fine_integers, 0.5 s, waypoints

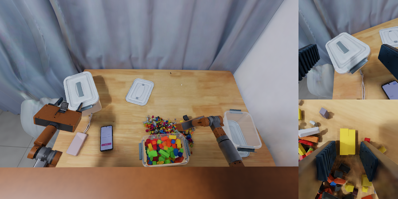R 477 -234 18, 38 14 -91, 33 -94 0, 34. L 460 400 313, 93 2 -37, -11 -94 -33, 88. Base. Camera 64 -2 920, 57 0 -83, 0 -100 0
47657,-23443,1838,-29619,-5028,-6279,3379,46030,39985,31323,-23972,4171,-16234,8800,0,0,0

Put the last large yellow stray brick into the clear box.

47680,-23518,1642,-29635,-5047,-6242,868,46030,39990,31323,-23960,4181,-16253,8800,-2,7,-3
